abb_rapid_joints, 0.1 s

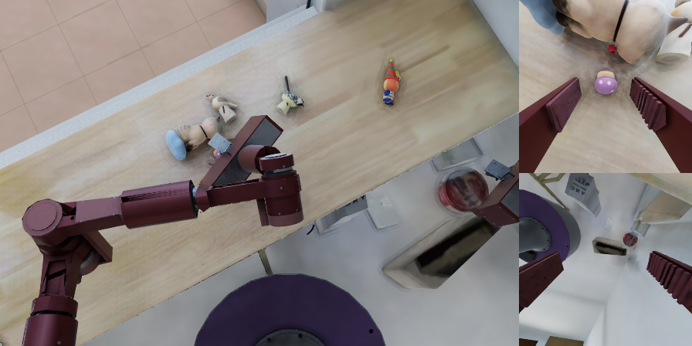R joints 155 -36 -112 -116 80 127 6, 317 -417 82, 0 1 -100, 63 -78 -1, 92. L joints 5 94 -4 -86 -49 111 -131, 472 84 27, 30 30 -91, 71 -70 0, 53. Camera 224 45 1044, 19 -3 -98, -13 -99 0
T_ROB_R: MoveAbsJ [155.0,-35.9,-111.9,-116.1,80.5,127.3,5.5], vmax, fine, tool0;
T_ROB_R: g_MoveTo 92.0;
T_ROB_L: MoveAbsJ [4.6,93.9,-3.7,-86.5,-49.3,110.5,-130.5], vmax, fine, tool0;
T_ROB_L: g_MoveTo 53.1;

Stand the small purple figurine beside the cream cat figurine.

T_ROB_L: MoveAbsJ [5.0,93.6,-3.4,-86.3,-48.9,110.0,-130.4], vmax, fine, tool0;
T_ROB_L: g_MoveTo 16.6;
